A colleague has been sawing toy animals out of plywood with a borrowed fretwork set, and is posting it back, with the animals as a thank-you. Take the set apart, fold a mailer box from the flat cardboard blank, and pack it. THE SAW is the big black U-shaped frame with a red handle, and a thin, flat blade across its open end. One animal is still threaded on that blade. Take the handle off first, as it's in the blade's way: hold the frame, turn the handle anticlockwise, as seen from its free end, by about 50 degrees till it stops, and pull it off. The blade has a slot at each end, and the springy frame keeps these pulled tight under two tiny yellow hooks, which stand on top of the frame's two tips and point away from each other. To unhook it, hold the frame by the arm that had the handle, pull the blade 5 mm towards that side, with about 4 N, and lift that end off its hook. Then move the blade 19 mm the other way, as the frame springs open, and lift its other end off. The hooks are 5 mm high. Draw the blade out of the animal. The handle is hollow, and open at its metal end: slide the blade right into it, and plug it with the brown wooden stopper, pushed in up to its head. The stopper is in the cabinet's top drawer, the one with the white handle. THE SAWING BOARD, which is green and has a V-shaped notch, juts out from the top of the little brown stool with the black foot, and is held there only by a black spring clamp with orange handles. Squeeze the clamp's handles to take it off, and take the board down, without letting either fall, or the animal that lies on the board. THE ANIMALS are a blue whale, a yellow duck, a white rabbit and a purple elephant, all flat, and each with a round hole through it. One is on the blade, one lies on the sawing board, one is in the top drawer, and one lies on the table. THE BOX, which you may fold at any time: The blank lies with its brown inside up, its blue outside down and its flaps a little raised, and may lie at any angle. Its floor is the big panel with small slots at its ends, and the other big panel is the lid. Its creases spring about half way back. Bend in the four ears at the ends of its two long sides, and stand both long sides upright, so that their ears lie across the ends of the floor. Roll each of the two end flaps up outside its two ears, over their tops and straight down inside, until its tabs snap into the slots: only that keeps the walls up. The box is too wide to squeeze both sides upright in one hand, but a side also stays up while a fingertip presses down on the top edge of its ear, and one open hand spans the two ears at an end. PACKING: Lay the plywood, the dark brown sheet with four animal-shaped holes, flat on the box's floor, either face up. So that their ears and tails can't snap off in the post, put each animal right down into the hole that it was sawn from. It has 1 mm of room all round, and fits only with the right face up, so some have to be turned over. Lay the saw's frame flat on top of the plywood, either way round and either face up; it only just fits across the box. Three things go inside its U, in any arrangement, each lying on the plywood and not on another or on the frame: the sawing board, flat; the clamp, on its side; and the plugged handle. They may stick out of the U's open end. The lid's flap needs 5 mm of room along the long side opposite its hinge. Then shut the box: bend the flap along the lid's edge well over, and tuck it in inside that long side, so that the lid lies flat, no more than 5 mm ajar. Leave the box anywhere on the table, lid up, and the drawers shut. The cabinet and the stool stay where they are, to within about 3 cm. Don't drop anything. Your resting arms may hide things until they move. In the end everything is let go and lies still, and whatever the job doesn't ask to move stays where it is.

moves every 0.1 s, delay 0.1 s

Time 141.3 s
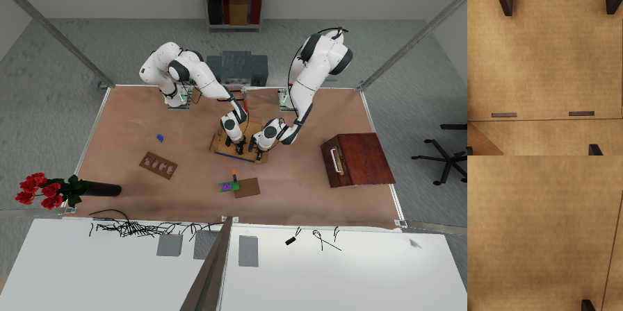C572 R518770347530595492527500596089e431647428 L544758334496600501526500597088e603618406

R503518496 L505504515
R503518496 L505504515
R503518496 L505504515
R503518496 L505504515
R503503496 L505504515
R503488496 L505504514
R503487496 L505504514
R503472496 L505504514
R501459498 L505504514
R500462500 L505504514
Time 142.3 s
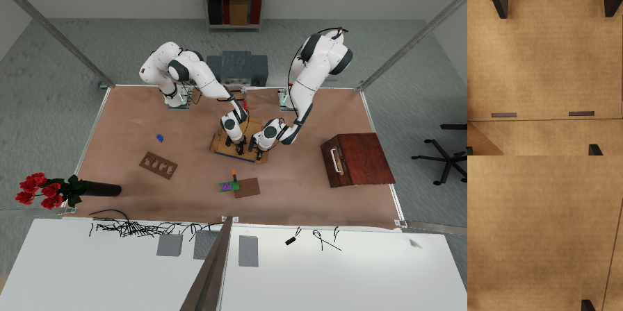C572 R519768346531595491527500596089e431646428 L544758334496600501526500597088e603618406

R497457499 L505504514
R494456498 L505504514
R486465485501500503467 L505504514
R481473473500500503467 L505504514
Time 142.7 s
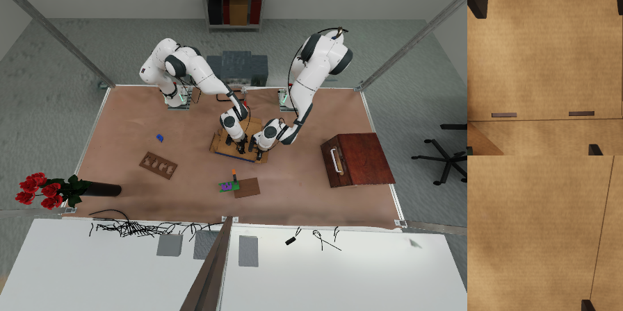C572 R521755344533594492526499597088e429641429 L544758334496600501526500597088e603618406

R480484472500501504468 L505504514
R480493465501500504484 L505504514
R482497461501499503500 L505504514
R484499455500498503500 L505504514
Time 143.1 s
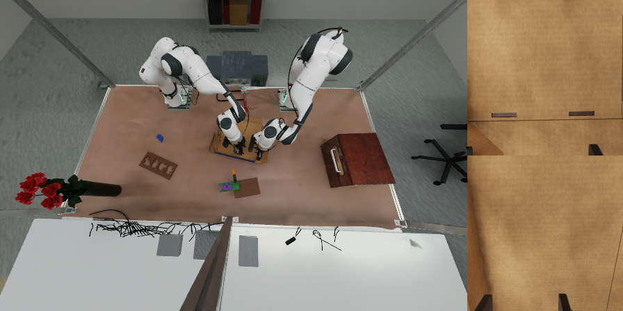C572 R514751335532594492528499596056e426640426 L544758334495600501526500597088e603618406

R488509458499498503500 L505504513
R493520464499498503500 L504502510
R499531477499498503500 L503500506
R504537487499498503500 L501498501
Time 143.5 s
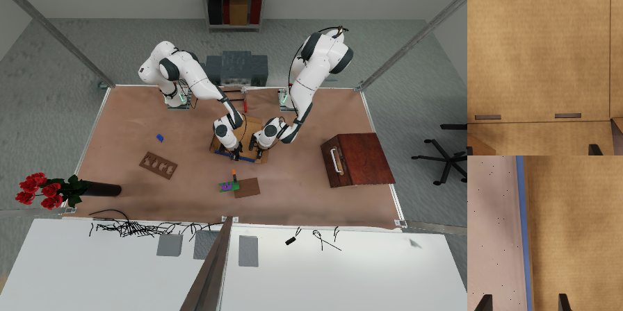C572 R510751326532594492528499596056e425643421 L545760338495600502526499597088e603617407

R507529493499498502500 L500497497
R508518494 L499497496
R508507494499498500460 L499497496
R507500495499498500460 L499497496
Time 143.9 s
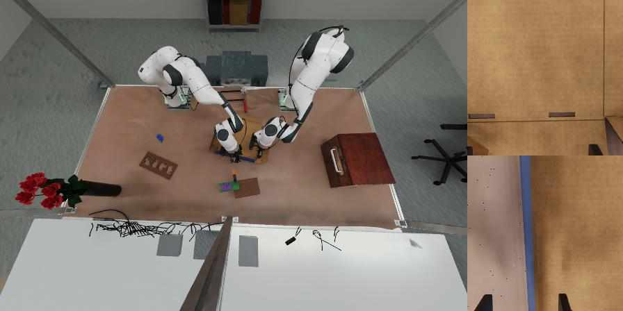C572 R510760325530595492528499596055e426648419 L546760339495600502525499597088e604617407

R506499496499499500460 L498498497
R504500498499499501461 L498499497
R503503499500499501476 L497486494
R502503499500499501486 L496474490
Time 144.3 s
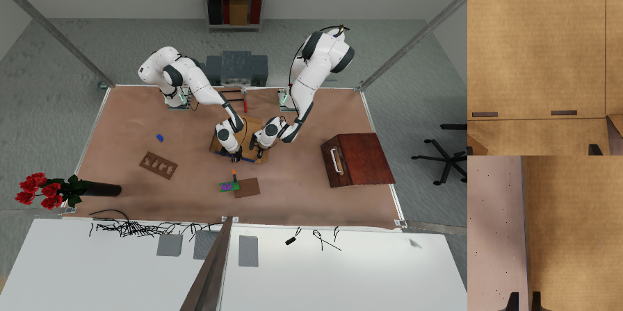C572 R511759325531595492527499596004e426649419 L546759338495600501525500597088e605616408

R501503498 L499467497
R501504499 L503464504
R501506499 L509469520
R501509500 L514477535501500500500
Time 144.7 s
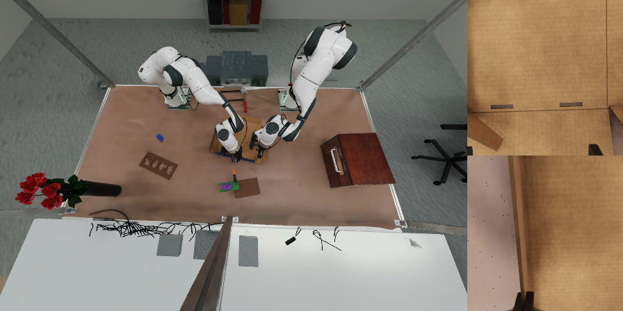C572 R511759325531595492527499596004e426649419 L546751336496600500525501597088e606613411

R501511500 L518484545
R500513501 L520488550
R500515502 L518489547
R500516502 L516490541
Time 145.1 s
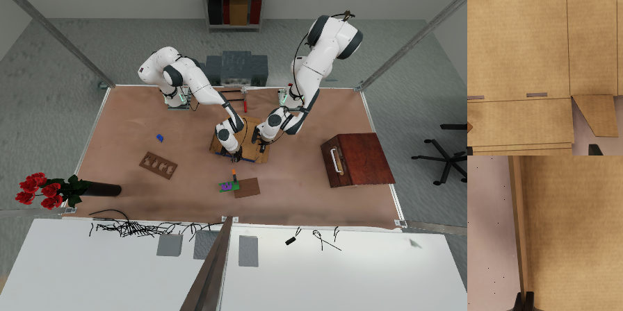C572 R511759325531595492527500596004e426649419 L551747348497600501526500597088e609607420

R500517502 L513490534
R500518502 L510491527500500503500
R501522503 L505492518500500503500
R501525504 L502494510500501503500
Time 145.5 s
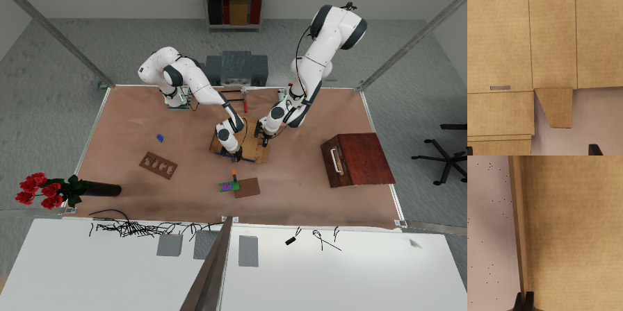C572 R511759325531595492527499596004e426649419 L555746357498600500525500597088e611603426

R501528505 L499495505500501503500
R501531505 L497496502501501503500
R501532506 L497496502501501503500
R501535507 L496496501501501503500
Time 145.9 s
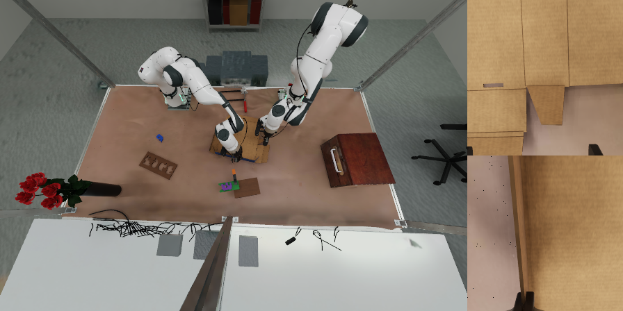C572 R511759325531595492527499596004e426649419 L556745358498600500525500597088e611602428

R501538507 L497496501
R501540508 L498497501
R500540508 L500498501
R500540508
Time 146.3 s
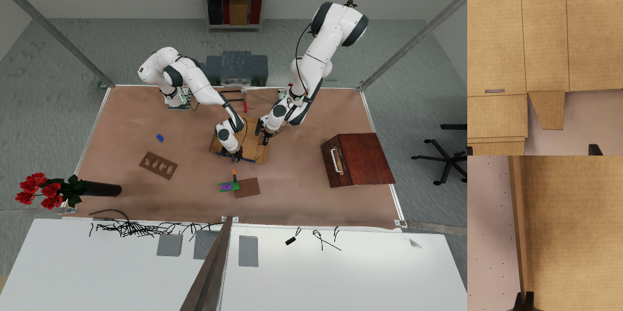C572 R512759325532594491527500596004e426649418 L555744358495600501526500597088e611602429

R499540508
R499540508
R499540508
R499540508
R499540508
R499540508
R499540508 L502501500498499501460
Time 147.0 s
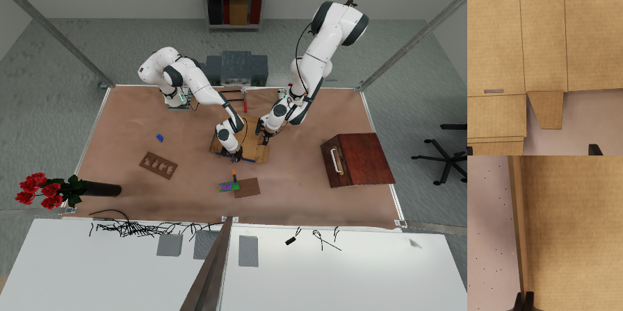C572 R512759324532594491527500596004e426649418 L555744358495600501526500596088e611602429

R499540508 L505502501497499502460
R499540508 L508504502496499502460
R499540508 L511504504495498502460
R499540508 L512503504495499501460
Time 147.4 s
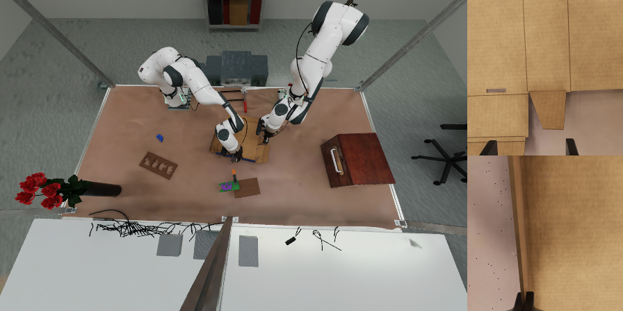C572 R512759324532594491527500596004e426649418 L556745358492600497525504597047e612601430

R499540508 L513502504495499501460
R499540508 L513502503495499501463
R499540508 L513503502494499501478
R499540508 L511510502496499500492
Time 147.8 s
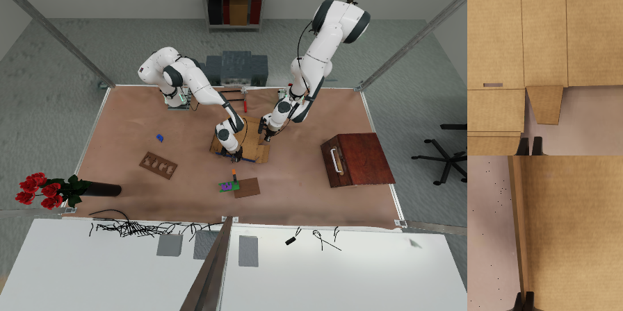C572 R512759324532594491527500596004e426649418 L558747359490599493524509597000e613601431

R499540508 L509518503497499499500
R499540508 L507525503
R499540508 L503532503
R499540508 L496535504
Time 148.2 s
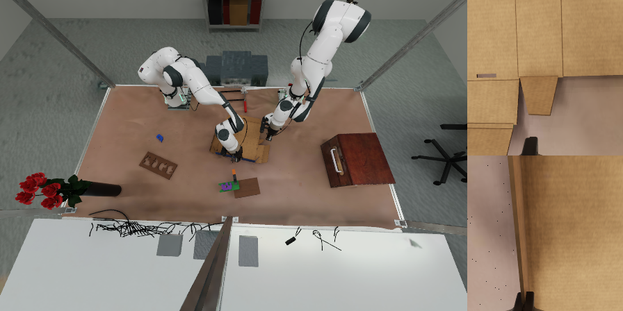C572 R512759324532594491527500596004e426649418 L562750360490599490524512596000e613601430

R499540508 L491536505
R499540508 L481528505
R499540508 L474518504
R499540508 L469509502
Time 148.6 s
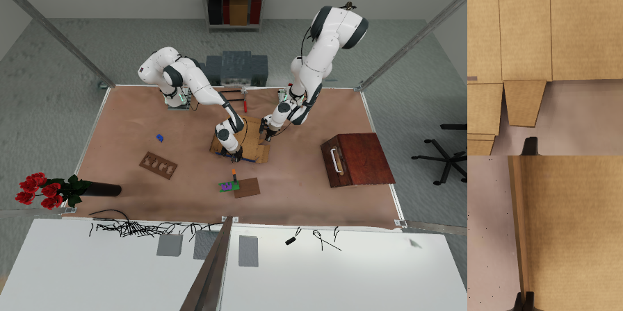C572 R512759324532594491527500596004e426649418 L560758364489599491524512596000e611603425

R499540508 L466503499
R499540508 L466502499
R499540508 L467504500
R499540508 L467507501
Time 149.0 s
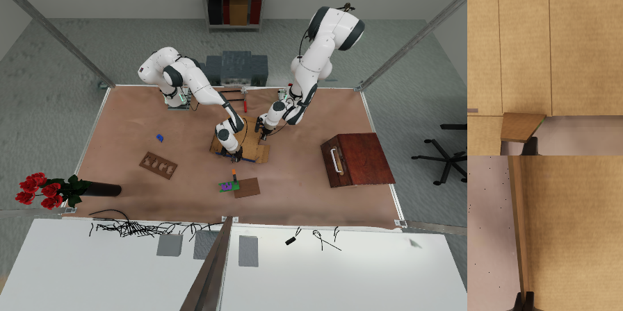C572 R512759324532594491527500596004e426649418 L552756365488599490524513596000e608604425

R499540508 L466509501
R499540508 L468510501
R499540508 L469510500
R499540508 L479500495
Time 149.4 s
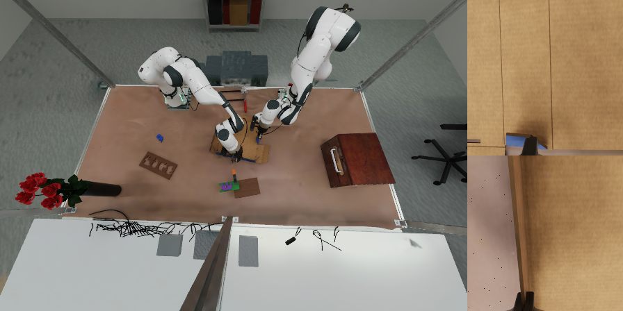C572 R512759324532594491527500596004e426649418 L543756368488599490524513596000e605605425

R499540508 L488490491
R499540508 L495480488
R499540508 L498471486
R499540508 L504469485500499498540
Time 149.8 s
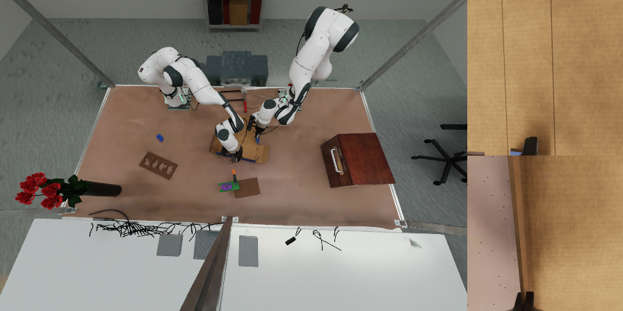C572 R512759324532594491527500596004e426649418 L540752366489599490524512596000e605604427

R499540508 L510473488501500498540
R499540508 L515483490503500497540
R499540508 L518493492504500497540
R499540508 L519500493505500497540
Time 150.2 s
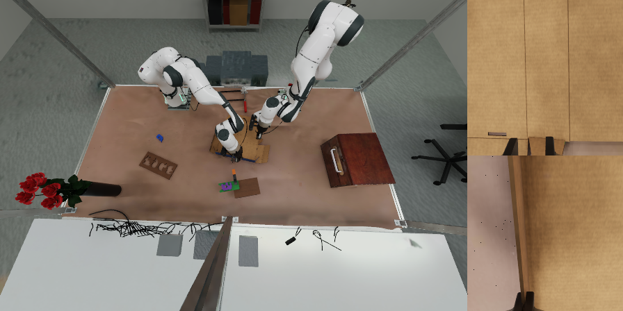C572 R512759324532594491527500596004e426649418 L543746363490599491523511597031e608602430

R499540508 L519503493506500497540
R499540508 L517503493506500497538
R499540508 L514502493505500497526
R499540508 L510501493504500497514
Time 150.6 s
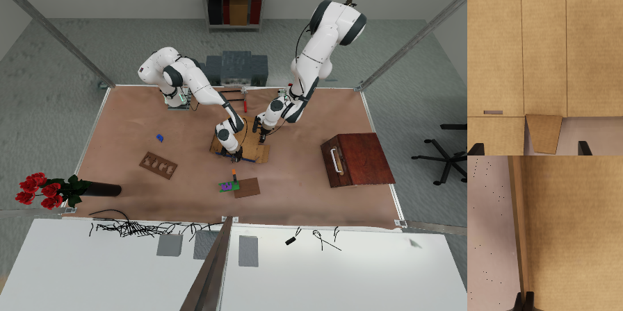C572 R512759324532594491527500596004e426649418 L550746361492600495523507597080e610602430

R499540508 L504500495503500498500
R499540508 L502500495503500498500
R499540508 L503501495504500498500
R499540508 L505501494504500498500
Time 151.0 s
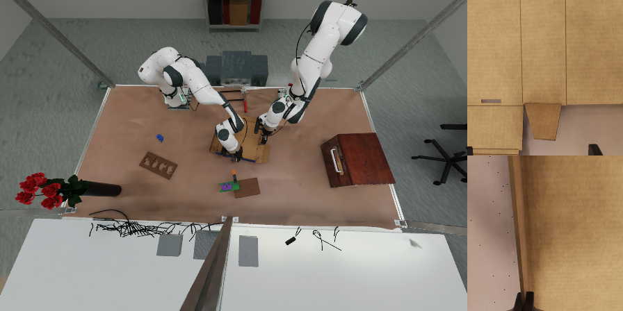C572 R512759324532594491527500596004e426649418 L553746360493600497523505597087e611602430

R499540508 L506501493504500498500
R499540508 L504501493503500498500
R499540508 L501501494503500499500
R499540508 L499501495
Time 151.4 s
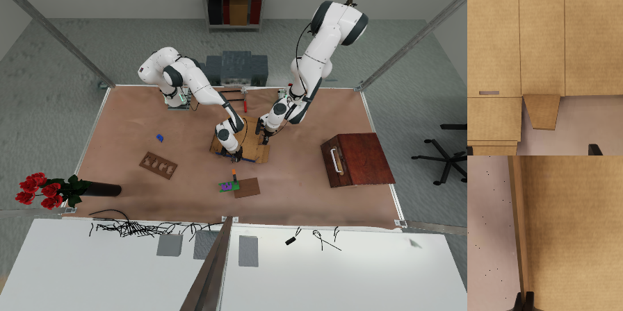C572 R512759324532594491527500596004e426649418 L555746360494600498523503597087e611602430

R499539508 L497501496
R499540508 L497501496
R499540508 L497501497
R499540508 L496502497
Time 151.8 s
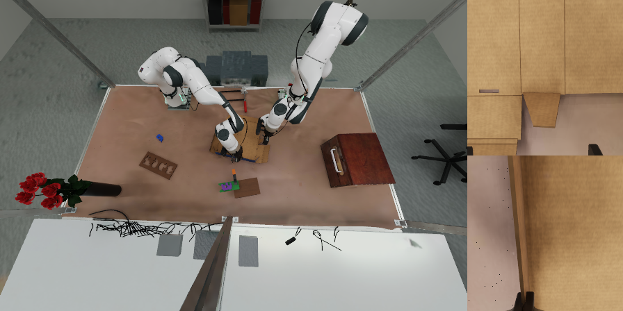C572 R512759324532594491527500596004e426649418 L555746359494600499523502597087e611602429

R499540508 L497503497
R499540508 L497504498
R499540508 L498505499
R499540508 L498504500
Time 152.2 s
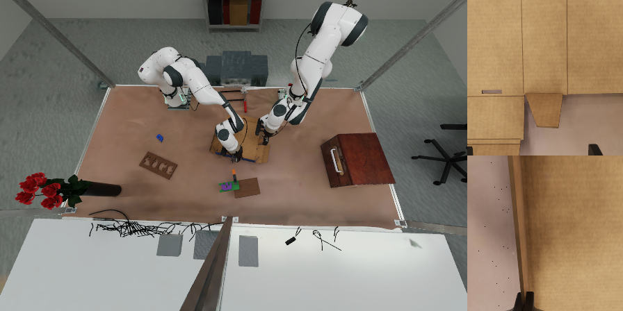C572 R512759324532594491527500596004e426649418 L555746359495600500523501597087e611602429

R499539508
R499540508
R499540508
R499540508 L501498500
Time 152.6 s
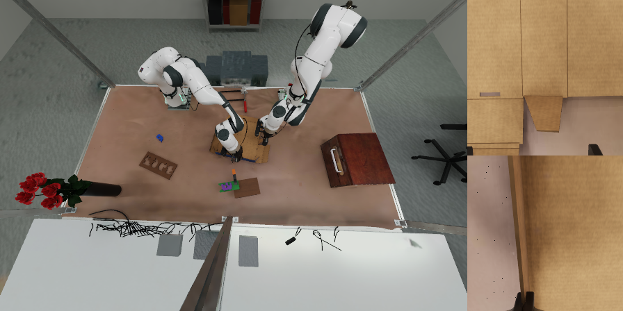C572 R512759324532594491527500596004e426649418 L554747358494600501523500597087e611603427

R499539508 L501498500
R499539508 L501498500
R499540508 L501498500
R499540508 L501498500
R499539508 L501498500
R499539508 L501498500
R499539508 L501498500
R499540508 L501498500
R499540508 L501498501
R499540508 L501498501
R499539508
R499539508 L501500502
R499540508 L502501502
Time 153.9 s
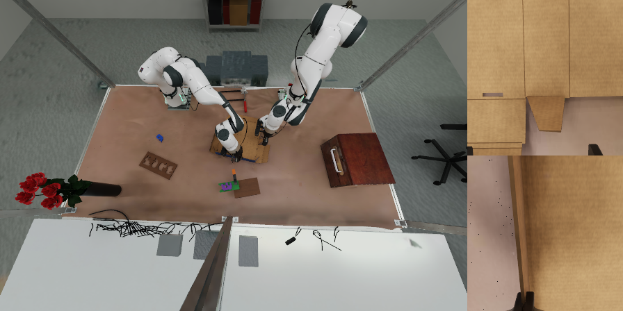C572 R512759324532594491527500596004e426649418 L554746358494600501523501597087e611602428

R499539508 L502501502
R499539508 L502501502
R499540508 L502501502
R499539508
R499539508
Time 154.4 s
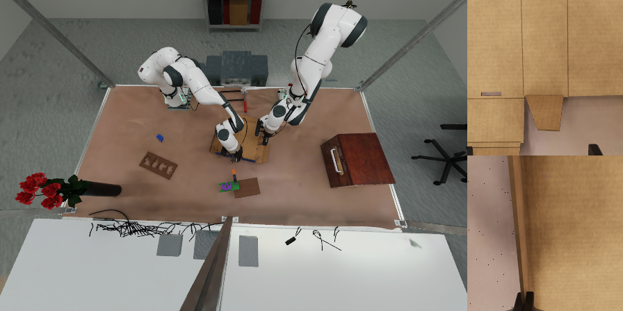C572 R512759324532594491527500596004e426649418 L554747359495600501523500597087e611602428

R499539508
R499539508
R499539508
R499539508
R499540508
R499539508 L495514501
R499539508 L490528502
R499540508 L489531502
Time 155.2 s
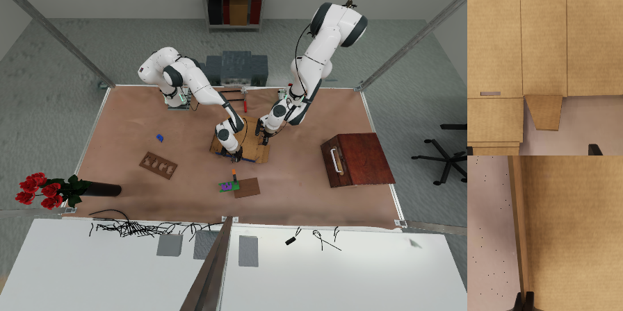C572 R512759324532594491527500596004e426649418 L554747359494600500524501597087e610603427

R499539508 L490538500
R499539508 L492540498500500498500
R499540508 L494535495
R499539508 L495528494
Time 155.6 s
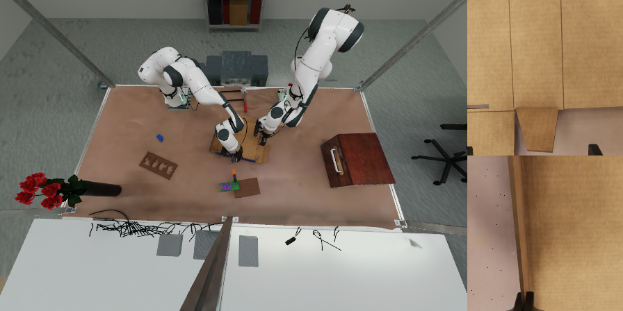C572 R512759324532594491527500596004e426649418 L553755361494600500525501597087e608605423

R499539508 L494521493
R499540508 L494515491
R499539508 L494511491
R499539508 L494510491
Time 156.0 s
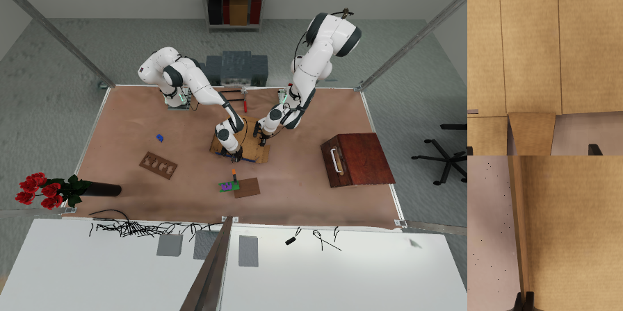C572 R512759324532594491527500596004e426649418 L553759361494600501525501597087e607607420

R499539508 L493509488
R499539508 L492509485
R499539508 L491509481
R499539508 L491510480
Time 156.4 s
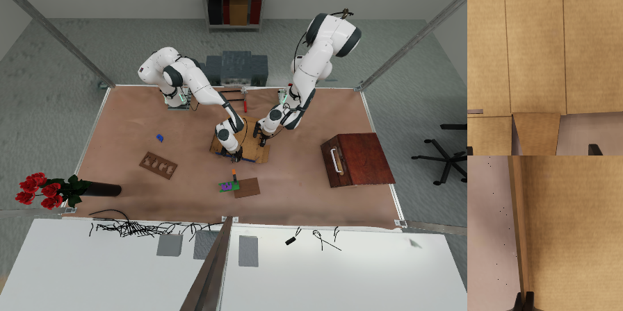C572 R512759324532594491527500596004e426649418 L552759360494600500525502597087e606607420

R499539508 L491508480500498499500
R499539508 L492507481499499499500
R499539508 L493505482
R499539508 L494503482499499499500
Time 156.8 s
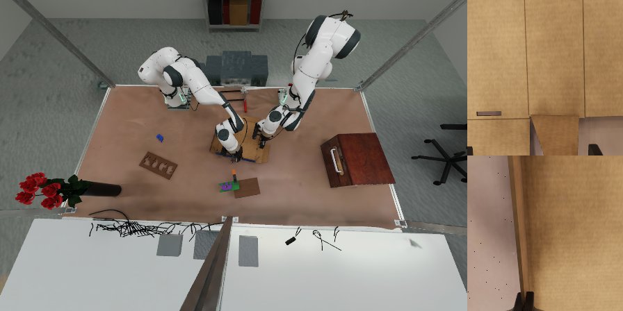C572 R512759324532594491527500596004e426649418 L551758356493600498525503597087e606608418

R499539508 L494502482498499499500
R499539508 L494502482
R499539508 L495501482497499499500
R499539508 L494499480496499499500
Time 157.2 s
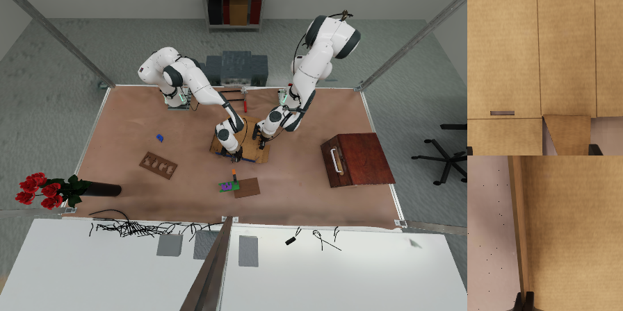C572 R512759324532594491527500596004e426649418 L550757354492600497525505597088e606608418

R499539508 L494499480496498499500
R499539508 L493500482497498499500
R499539508 L493501484497498500500
R499539508 L493502485
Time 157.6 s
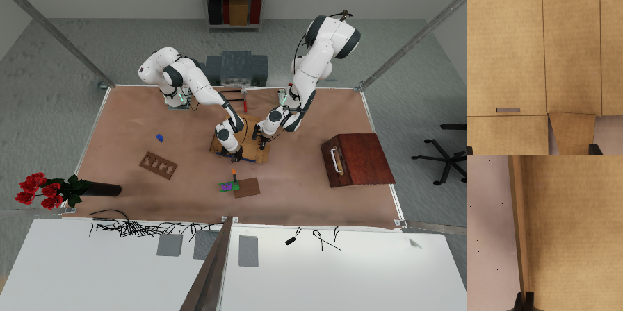C572 R512759324532594491527500596004e426649418 L550756353493600496525506597088e606608418

R499539508 L493502486
R499539508 L493502486
R499539508 L493502486
R499539508 L493502486
R499539508 L493502486
R499539508 L493502486
R499539508 L493501483497498500500
R499539508 L493500480497498500500
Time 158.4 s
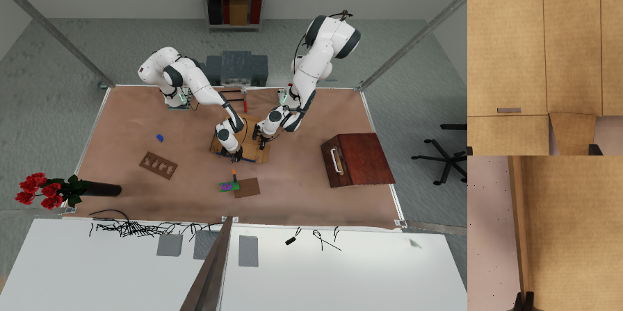C572 R512759324532594491527500596004e426649418 L550756353493600496525506597088e606608418

R499539508 L492500477496498500500
R499539508 L492500476496498500500
R499539508 L491501476497498500500
R499539508 L491501476497499500500
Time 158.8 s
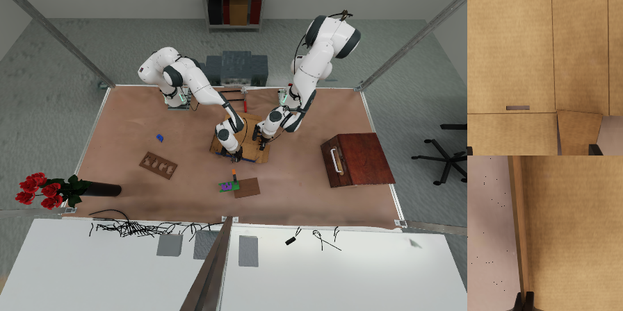C572 R512759324532594491527500596004e426649418 L550755350493600494525508597088e606608418

R499539508 L492503477
R499539508 L493505479
R499539508 L494508484
R499539508 L495510487
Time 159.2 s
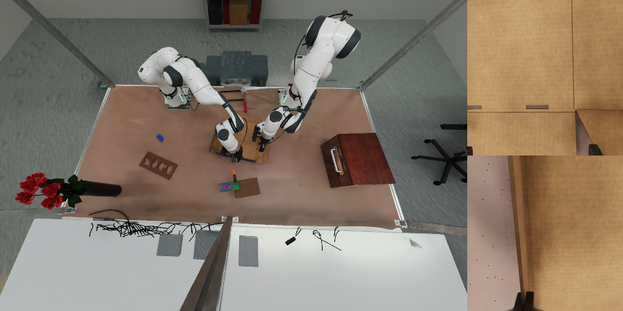C572 R512759324532594491527500596004e426649418 L549753346491599491525511596088e606608418

R499539508 L496511490
R499539508 L497511491
R499539508 L497511491
R499539508 L497510491
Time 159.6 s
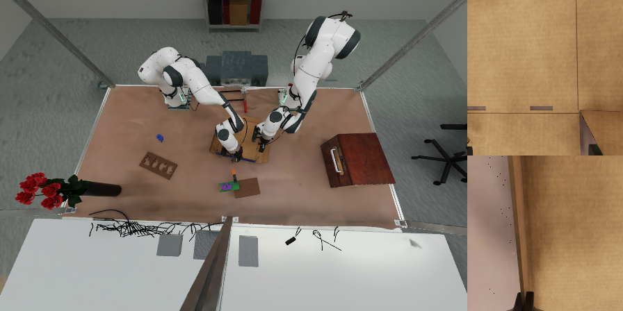C572 R512759324532594491527500596004e426649418 L548753345491599491525511596088e606609417

R499539508 L498510492
R499539508 L498508494
R499539508 L500504497
R499539508
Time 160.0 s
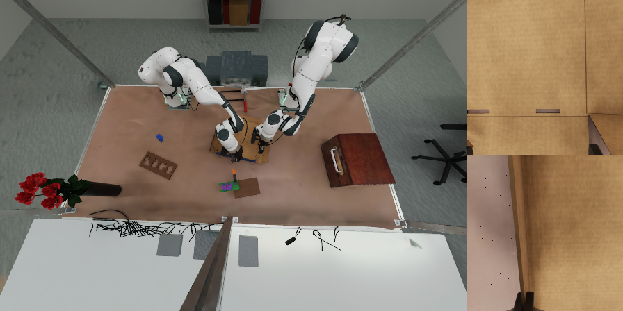C572 R512759324532594491527500596004e426649418 L547756343493599492525510596088e605611415

R499539508 L502497501
R499539508 L502496501
R499539508 L502496502
R499539508 L502496502
R499539508 L501496503
R499539508 L501496503
R499539508 L501497503
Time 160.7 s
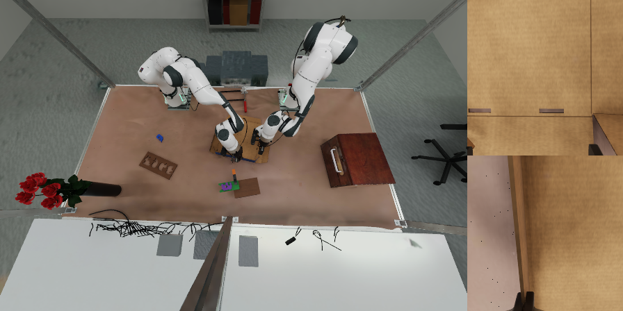C572 R512759324532594491527500596004e426649418 L547756342493599492524510597088e605611414

R499539508 L501497503
R499539508 L501498504
R499539508 L501500504
R499539508 L501501503
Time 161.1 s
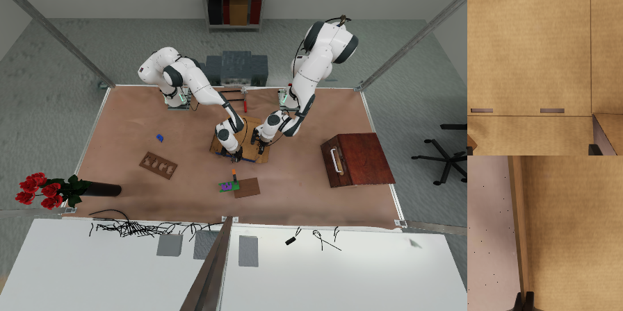C572 R512759324532594491527500596004e426649418 L547755343493599491524510596088e605611414

R499539508 L501501503
R499539508
R499539508
R499539508
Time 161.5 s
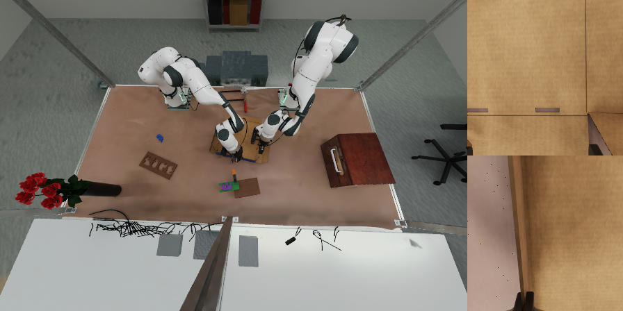C572 R512759324532594491527500596004e426649418 L548756344493599492524510597088e605610415

R499539508
R499539508
R499539508 L500491501
R499539508 L500483502
R499539508 L503483515502499500500
R499539508 L507486527505499499500
R499539508 L509493539508499498500
